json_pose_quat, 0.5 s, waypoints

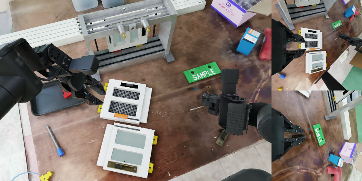R 387 -339 30, 56 -23 -80, -37 -93 1, 21. L 488 59 113, -25 -44 -87, -87 49 0, 32. Camera 155 50 783, 42 -15 -89, -34 -94 0
{"right": {"position": [0.387, -0.339, 0.030], "rotation": [0.062, 0.932, -0.175, 0.312], "gripper": 0.021}, "left": {"position": [0.488, 0.059, 0.113], "rotation": [0.224, 0.486, -0.835, 0.132], "gripper": 0.032}}

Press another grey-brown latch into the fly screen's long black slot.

{"right": {"position": [0.417, -0.293, 0.077], "rotation": [0.033, 0.940, -0.061, 0.334], "gripper": 0.000}, "left": {"rotation": [0.224, 0.485, -0.835, 0.132]}}
